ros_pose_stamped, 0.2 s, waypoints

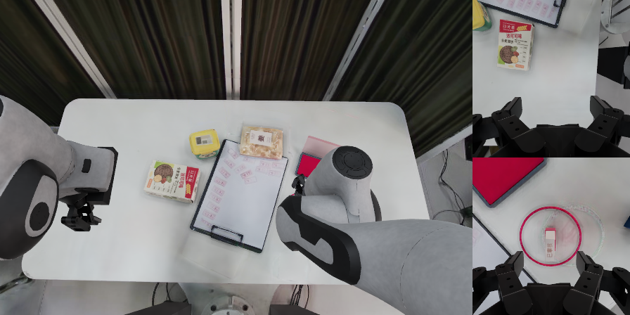R 370 -212 85, 0 2 -100, -82 -58 -1, 66. L 326 261 299, 0 1 -100, -100 -1 0, 85. Camera 176 -21 888, 38 1 -92, 2 -100 0
right_pose: {position: {x: 0.3698, y: -0.2124, z: 0.0848}, orientation: {x: -0.888, y: 0.461, z: 0.006, w: 0.008}}
right_gripper: {position: 0.0657}
left_pose: {position: {x: 0.3257, y: 0.2610, z: 0.2985}, orientation: {x: -0.711, y: 0.703, z: 0.003, w: 0.004}}
left_gripper: {position: 0.0849}

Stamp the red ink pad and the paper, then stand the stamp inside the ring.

right_pose: {position: {x: 0.3684, y: -0.2150, z: 0.1262}, orientation: {x: -0.885, y: 0.465, z: 0.001, w: 0.002}}
right_gripper: {position: 0.0850}
